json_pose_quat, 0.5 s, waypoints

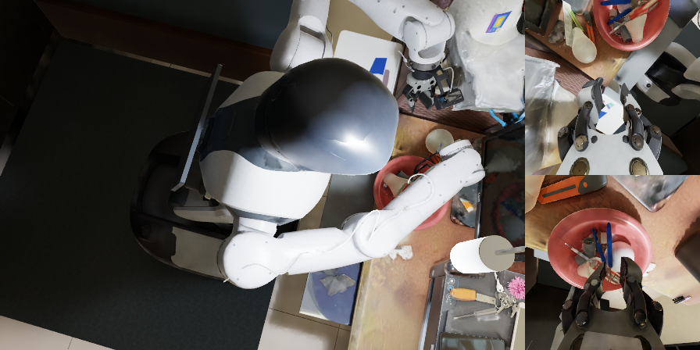R 469 116 111, 8 -3 -100, 57 -82 7, 24. L 346 311 239, 27 -35 -90, -79 -61 0, 28. Camera 51 -291 1393, -7 24 -97, 97 26 0
{"right": {"position": [0.469, 0.116, 0.111], "rotation": [0.028, 0.953, 0.299, 0.034], "gripper": 0.024}, "left": {"position": [0.346, 0.311, 0.239], "rotation": [0.100, 0.874, -0.428, 0.205], "gripper": 0.028}}

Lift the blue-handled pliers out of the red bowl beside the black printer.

{"right": {"position": [0.467, 0.122, 0.071], "rotation": [0.028, 0.953, 0.300, 0.034], "gripper": 0.023}, "left": {"rotation": [0.099, 0.875, -0.428, 0.205]}}
